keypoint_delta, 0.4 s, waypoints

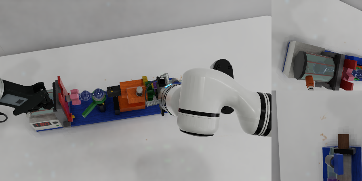R 60 665 330, -9 87 49, 14 50 -86, 13. L -190 602 275, 46 87 20, 79 -50 35, 0. Camera 785, 0 89 46, 100 0 0

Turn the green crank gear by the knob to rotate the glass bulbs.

R501499497501503496499498505
